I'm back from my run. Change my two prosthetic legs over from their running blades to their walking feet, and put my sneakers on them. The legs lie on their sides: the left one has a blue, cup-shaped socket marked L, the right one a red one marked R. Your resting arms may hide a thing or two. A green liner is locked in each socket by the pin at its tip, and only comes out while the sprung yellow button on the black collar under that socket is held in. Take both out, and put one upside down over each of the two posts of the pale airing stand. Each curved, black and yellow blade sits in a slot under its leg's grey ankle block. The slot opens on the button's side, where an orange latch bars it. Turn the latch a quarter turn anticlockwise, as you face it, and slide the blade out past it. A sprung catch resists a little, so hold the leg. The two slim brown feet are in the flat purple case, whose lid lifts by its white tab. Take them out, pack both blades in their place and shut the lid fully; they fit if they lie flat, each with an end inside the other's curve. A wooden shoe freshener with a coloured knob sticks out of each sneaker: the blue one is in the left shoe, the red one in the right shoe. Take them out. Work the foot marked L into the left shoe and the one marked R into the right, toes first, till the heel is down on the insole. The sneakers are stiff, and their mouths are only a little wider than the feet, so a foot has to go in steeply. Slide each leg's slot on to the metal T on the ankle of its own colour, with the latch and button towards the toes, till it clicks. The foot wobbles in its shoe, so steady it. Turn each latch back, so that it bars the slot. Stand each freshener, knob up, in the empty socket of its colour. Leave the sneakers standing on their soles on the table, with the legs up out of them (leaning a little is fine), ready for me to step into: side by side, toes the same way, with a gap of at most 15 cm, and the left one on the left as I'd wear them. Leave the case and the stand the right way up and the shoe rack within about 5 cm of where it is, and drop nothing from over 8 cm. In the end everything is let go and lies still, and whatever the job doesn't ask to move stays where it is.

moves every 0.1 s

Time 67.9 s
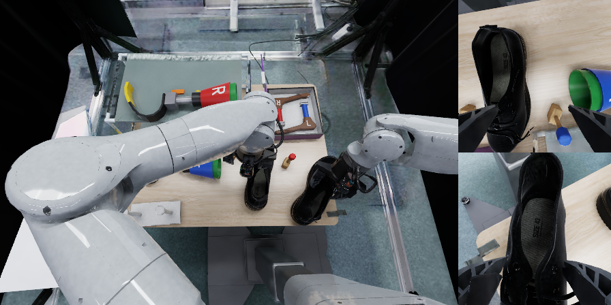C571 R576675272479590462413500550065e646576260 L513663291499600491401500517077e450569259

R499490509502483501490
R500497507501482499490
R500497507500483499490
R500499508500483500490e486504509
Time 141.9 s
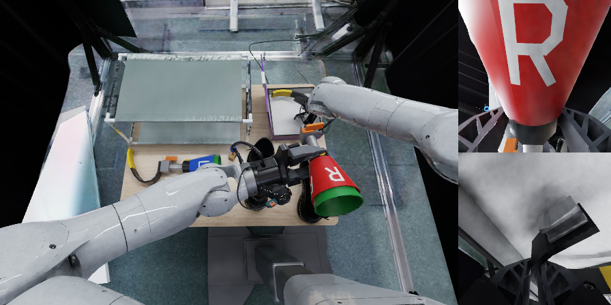C571 R581689358517590540409499542006e599584275 L554617284596498526512591461045e433577231

R502508499
R501509498
R501509498
R502509499
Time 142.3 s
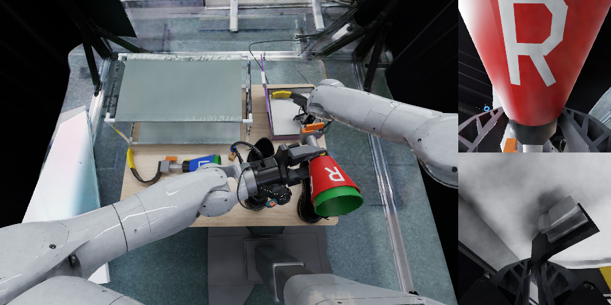C571 R581692358517590540409499542006e598587275 L554617284596498526512591461045e433577231

R502507499
R501504498500500499514
R501503498500500499509
R502502499500500499505
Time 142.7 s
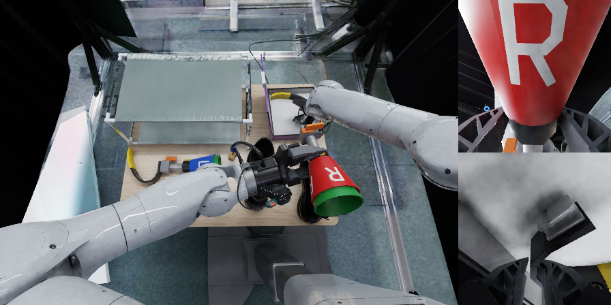C571 R581693358518590540409499542015e597588274 L554617284596498526512591461045e433577231

R502502498
R502502498
R502502499
R503501499
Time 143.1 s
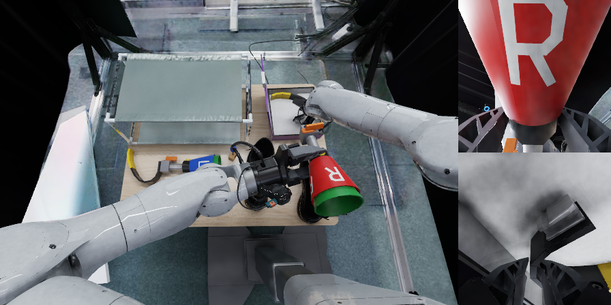C571 R581693358518590540409499542015e597588274 L554617284596498526512591461045e433577231

R502502498
R502502498
R503501499
R503501499
R503501499
R503501500
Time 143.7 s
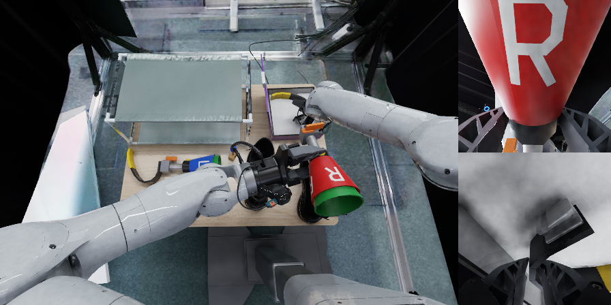C571 R581693358518590540409499542015e597588274 L554617284596498526512591461045e433577231

R503501500
R502501499
R501502498
R502502499
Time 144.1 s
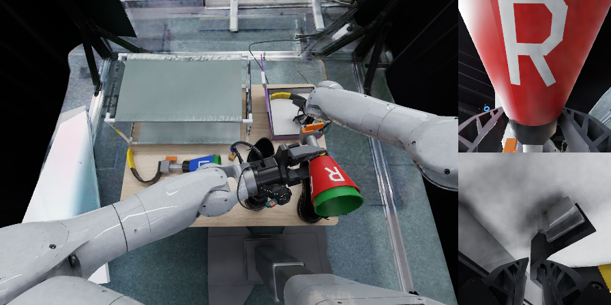C571 R581693358518590540409499542015e597588274 L554617284596498526512591461045e433577231

R502501499
R501502498
R501502499
R502501500
R501501499
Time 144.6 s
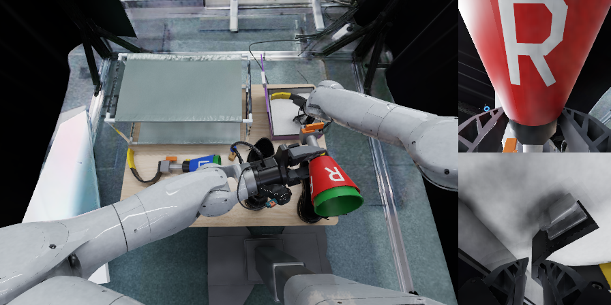C571 R582693358518590540410499543015e597587274 L554617284596498526512591461045e433576231

R500502498
R500502498
R500487496499499500500 L503503495495501500490
R499472493498500501500 L506506491490502501490
R500462496 L508507487488503502490
R499475499 L506502492494502501490
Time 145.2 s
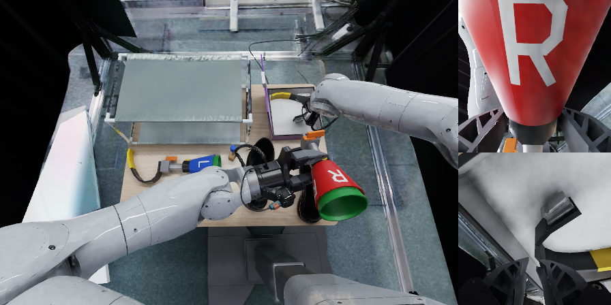C571 R581683356518590539410499543015e604578277 L556620280597503524510586450045e433576232

R499482487496502506500 L507503490492503500490
R500483473491504510500 L509508486486504501490
R502484482493504507500 L508506487490503501490
R501489481492504508500 L509505487490503501490
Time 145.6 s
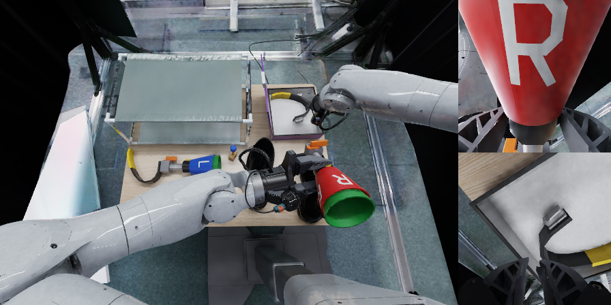C571 R580678348509595529412494548015e613570276 L558622276598508520507577437045e433576233

R499492471489505512500e531494494 L511508483485504502490
R503491470489506513525e535496491 L513509480483505502490
R501492470488506513525 L512509480483505502490
R501493471488506513513 L512509480483505502490e504507505
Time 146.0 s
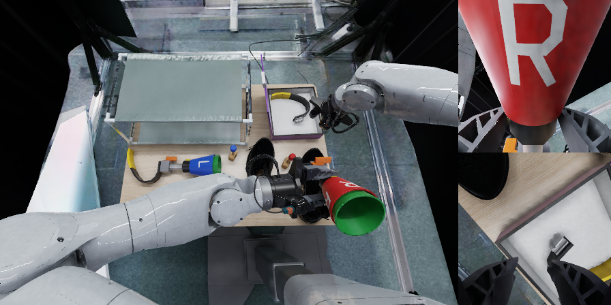C571 R580675335492599512418487556038e625568273 L563626269598515511500559419045e435577235

R502493473488507513500 L513509481483505501490e504508506
R504494472488507512500 L513508481484504501490
R503494473488507512500 L512510481484504502490
R503495472488507512500 L512510480483505502490
